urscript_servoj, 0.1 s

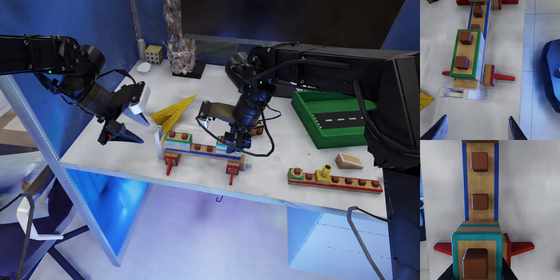R joints 27 123 103 -59 -11 -51, 389 -56 73, 4 26 -97, 98 -17 -1, 31. L joints -4 114 90 -57 38 90, 394 157 113, 3 -65 -76, -99 9 -12, 52. Camera -57 8 536, 71 -2 -71, 0 -100 3
servoj([0.4682, 2.1399, 1.8023, -1.0337, -0.1894, -0.8888]) # right
rq_move(165) # right
servoj([-0.0742, 1.9875, 1.5788, -0.9991, 0.6659, 1.5654]) # left
rq_move(103) # left

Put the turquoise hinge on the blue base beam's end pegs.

servoj([0.4693, 2.1471, 1.7898, -1.0250, -0.1851, -0.8881]) # right
rq_move(255) # right
rq_move(102) # left
